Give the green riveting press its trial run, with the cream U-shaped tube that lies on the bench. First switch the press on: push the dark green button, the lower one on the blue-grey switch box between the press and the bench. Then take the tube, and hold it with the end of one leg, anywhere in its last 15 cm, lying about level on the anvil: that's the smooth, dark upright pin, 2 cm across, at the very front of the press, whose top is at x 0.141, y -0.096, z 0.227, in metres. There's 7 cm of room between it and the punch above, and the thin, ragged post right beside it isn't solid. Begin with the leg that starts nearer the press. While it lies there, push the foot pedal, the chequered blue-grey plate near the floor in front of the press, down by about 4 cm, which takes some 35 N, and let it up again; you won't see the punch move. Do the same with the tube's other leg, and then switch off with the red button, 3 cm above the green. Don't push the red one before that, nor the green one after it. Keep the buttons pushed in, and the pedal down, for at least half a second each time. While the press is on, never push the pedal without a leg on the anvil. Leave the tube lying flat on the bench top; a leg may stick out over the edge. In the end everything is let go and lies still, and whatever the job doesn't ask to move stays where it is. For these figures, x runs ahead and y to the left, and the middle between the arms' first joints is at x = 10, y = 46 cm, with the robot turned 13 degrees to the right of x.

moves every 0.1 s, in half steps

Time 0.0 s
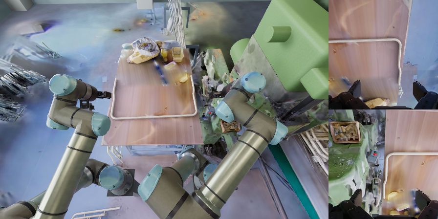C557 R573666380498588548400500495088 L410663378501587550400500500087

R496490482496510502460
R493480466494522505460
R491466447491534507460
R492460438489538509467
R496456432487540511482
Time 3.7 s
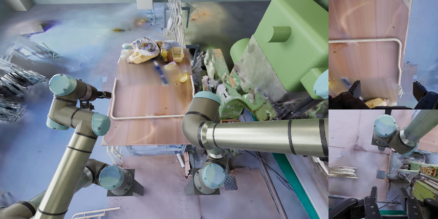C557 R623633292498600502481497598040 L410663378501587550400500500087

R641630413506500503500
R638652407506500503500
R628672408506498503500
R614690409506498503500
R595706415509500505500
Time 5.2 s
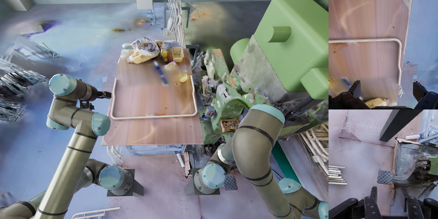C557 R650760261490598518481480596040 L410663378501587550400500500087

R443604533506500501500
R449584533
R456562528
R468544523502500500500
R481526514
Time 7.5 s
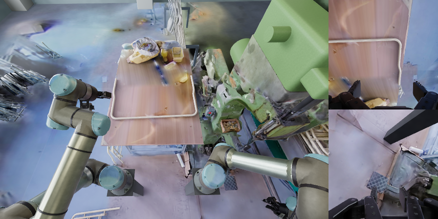C557 R674813255469590529452458577040 L410663378501587550400500500087

R566684516515468511500
R551698530515468513500
R534706541515468513500
R517712551515468513500
R497712558517470511500
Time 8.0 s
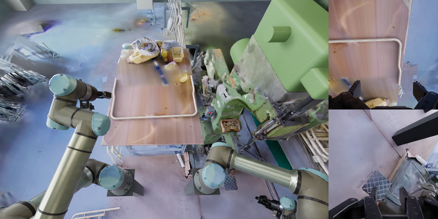C557 R684859263453583530440445558040 L410663378501587550400500500087

R480710566515470511500
R460700570515472511500
R446690571513474511500
R436674570515476511500
R432656566513478511500
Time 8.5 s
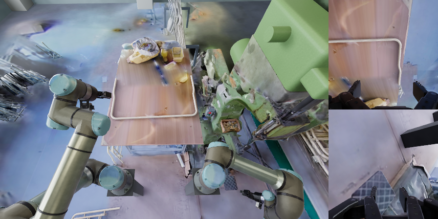C557 R674903279441576528434435538040 L410663378501587550400500500087

R429634561511480509500
R430612550509484507500
R439588542507486505500
R455564530507490505500
R472538519502494504500
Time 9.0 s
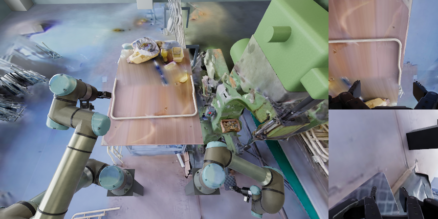C557 R661925289435571526434430526040 L410663378501587550400500500087

R487516507
R494504503
hold
hold
hold
L500500500510508501460
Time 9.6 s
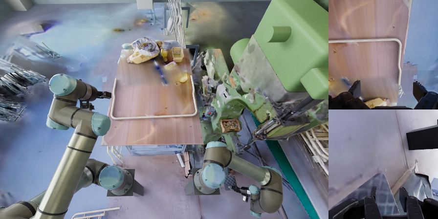C557 R660926289434571525434429526040 L410663378501586550400500501086

L500498502522516502460
L500500502530524501460
L500498502530524501460
L500500500530524501460
L502498500530522503460
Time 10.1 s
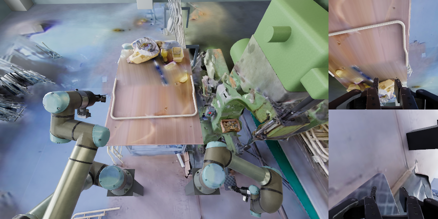C557 R659926289434571525434429526040 L410663378509575566401498516029

L502500500530522501471
L502498502530522501485
L500500500530524501500
L500498500530524503500
L500500500530524503500
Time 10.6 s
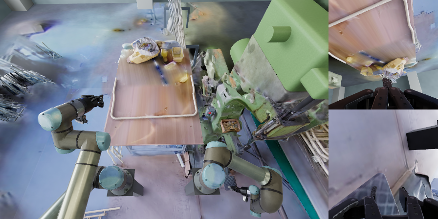C557 R659926289434571525434429526040 L411662378521557579406490532000

L500500502528522503500
L500502502518514500500
L500502500506506499500
hold
hold
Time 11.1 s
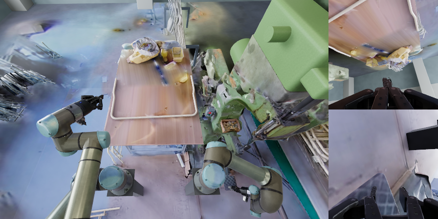C557 R659926289434571525434429526040 L411662379529547583410485540000

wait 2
L505500508502502502500
L514502527503506508500
L535508555503514514500
L558518583504522520500
L584528607504528526500
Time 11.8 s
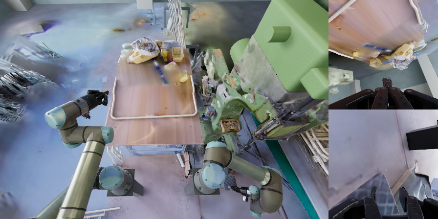C557 R659926289434571525434429526040 L418664389533548581416476548000

L614538624507534532500
L649552635511540537500
L685568636514546541500
L720586627518548543500
L753602608520552544500
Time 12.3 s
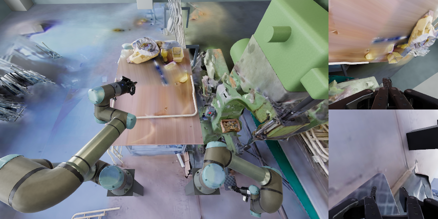C557 R660926289434571525434429526040 L451676416542552574443452566000

L778622579522554544500
L684582540515536529500
L692592515516534527500
L722610494521540530500
L698602490518536526500
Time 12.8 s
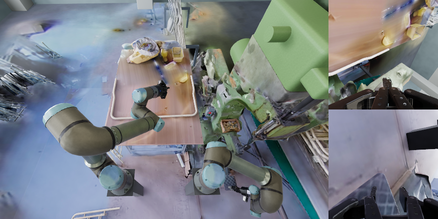C557 R660926289434571525434429526040 L509703426553554565488429569000

L688604467518534524500
L700620442522538526500
L680610444518534524500
L656604430520530520500
L657612412522532520500
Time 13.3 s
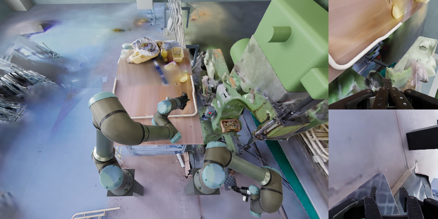C557 R660926289434571525434429526040 L547726414559555559517420557000

L697650372528542526500
L654632380524536522500
L619608391520528518500
L583582414515522513500
L547550446511514507500
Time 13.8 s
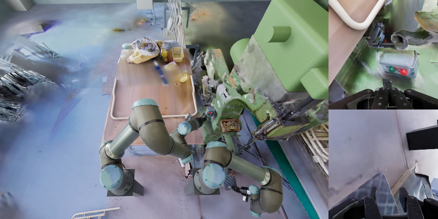C557 R660926289434571525434429526040 L578752390565555553541416536000

L520522476504506504500
L505506493
hold
hold
hold
L518506520
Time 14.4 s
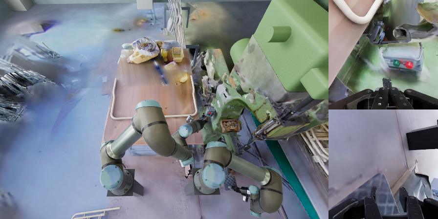C557 R660926289434571525434429526040 L579753388565555553543416535000

L548518562
L557526581
L535520553
L509510515
hold
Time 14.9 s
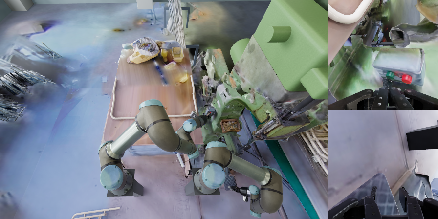C557 R660926289434571525434429526040 L587756399565555553542416535000

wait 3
L498502502
L498502504
L499502506
L499502508
L499500508
L500500504
L500500504
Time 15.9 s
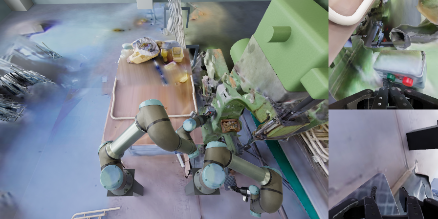C557 R660926289434571525434429526040 L587757400565555552543416535000

L501500506
L499500508
L499500508
L499500508
L499500508
L499500508
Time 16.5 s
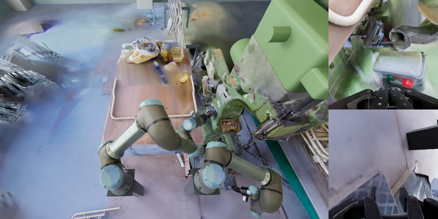C557 R660926289434571525434429526040 L587757400565555552543417535000

L497500508
L497500508
L495498509
L495498509
L495498509
L495498509
L495498509
L495498509
L495498509
L495498509
L495498509
L495498509
L492490497
L489480485
L469458469496494502500
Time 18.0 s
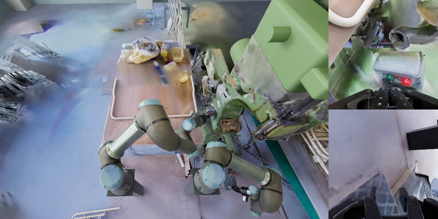C557 R660926289434571525434429526040 L586755399565555553543417535000

L454442460490490503500
L428428462484486505540
L417426467483482508540
L406426476479480510538
L404428481479480510526
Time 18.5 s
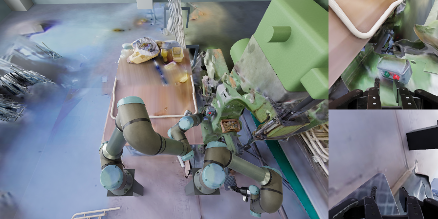C557 R660926289434571525434429526040 L569740391554566552543425551031

L400428487477480508514
L399430489479480508500
L435454496486486505500
L472480499494494503500
hold
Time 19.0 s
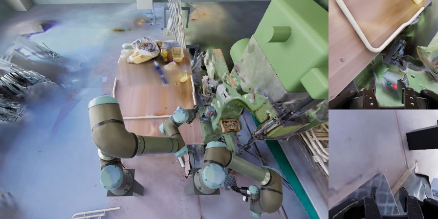C557 R660926289434571525434429526040 L554730390546574549540433563039

hold
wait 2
L485508513498496502500
L446530543493490509500
L385562581484480518500
L321592606472470525500
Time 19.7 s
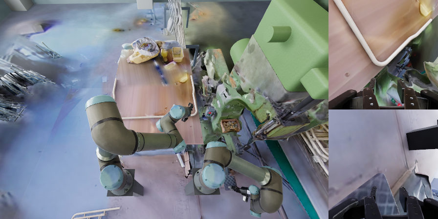C557 R660926289434571525434429526040 L541737399536580547539441571039

L267612611462460529500
L230618597454454528500
L320576554469468517500
L312570533467468515500
L292574513461462514500
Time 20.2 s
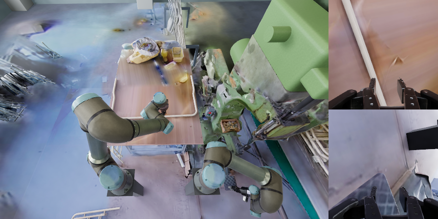C557 R660926289434571525434429526040 L492758415510595528523470593039

L225590501447450515500
L271570476455456508500
L326548467464466505500
L393530473478478502500
L453514486490490501500
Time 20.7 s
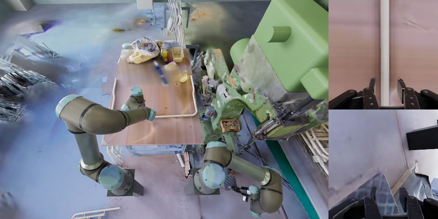C557 R660926289434571525434429526040 L450770411500600501496499600039

L490504497
hold
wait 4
L498516498
L498544500
L498554500
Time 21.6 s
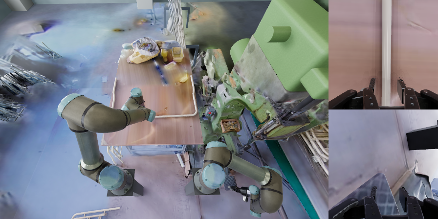C557 R660926289434571525434429526040 L449775410500600500495500600039

L500536500
L500510500
hold
hold
hold
L500502502500500500486
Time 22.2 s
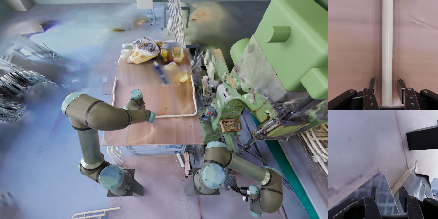C557 R660926289434571525434429526040 L449778410500600500495500600039

L500502502500500500486
L500502502500500500488
L500502502
hold
hold
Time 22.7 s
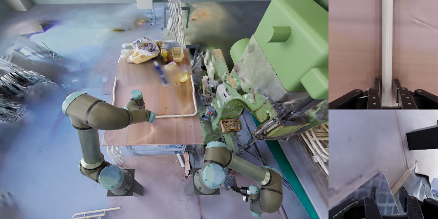C557 R660926289434571525434429526040 L449779410500600500495500600026

L500502500
hold
L500504500
hold
L498504500
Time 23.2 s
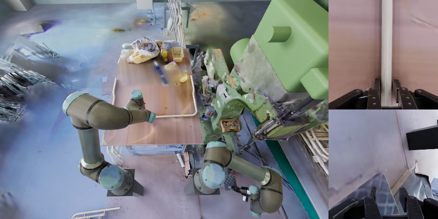C557 R660926289434571525434429526040 L449779411500600500495500600026

hold
L498504498
hold
L500504498
hold
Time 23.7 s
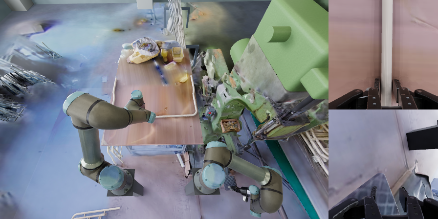C557 R660926289434571525434429526040 L449779411500600500495500600026

L500504500
L500500500
hold
L500498498
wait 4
L500500500500500500474
L500500502500500500474
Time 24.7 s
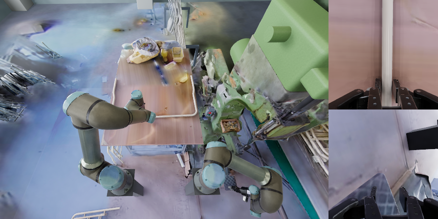C557 R660926289434571525434429526040 L449779410500600500495500600020

L500500502500500500476
L500500500500500500483
L500500500500500500483
L500500500500500500483
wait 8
L494486501500500502490
L488474499501500506490
L476450502501502512490
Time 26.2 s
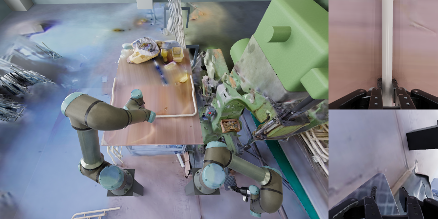C557 R660926289434571525434429526040 L447777410497600500495500600017

L468438503501504514490
L454418506500506518490
L446410507500508520490
L435398510500512524490
L429394510502514524490
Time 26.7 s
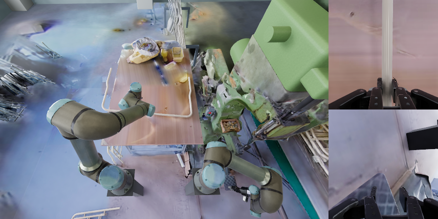C557 R660926289434571525434429526040 L436758411481598500502500600017

L427388511502516526490
L429388512502516526490
L433384514502518526490
L433384514504518528490
L435382516504520528490
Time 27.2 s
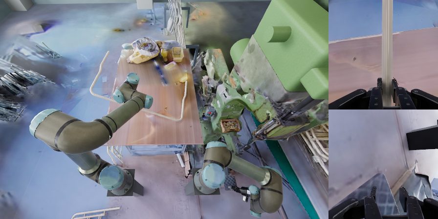C557 R660926289434571525434429526040 L420732414462592506515500599017

L437384518507522530490
L440382521506526528490
L438382522509528529490
L442384525511530529490
L446386525513530531490
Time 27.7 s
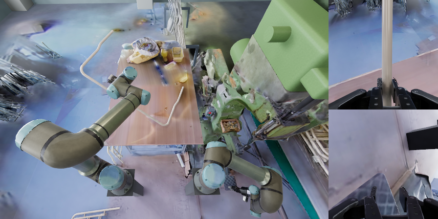C557 R660926289434571525434429526040 L406706419444580522536500593017

L460390526513532529490
L470396523513532529490
L482404524514532527490
L486408525518532526490
L490414525518534524490
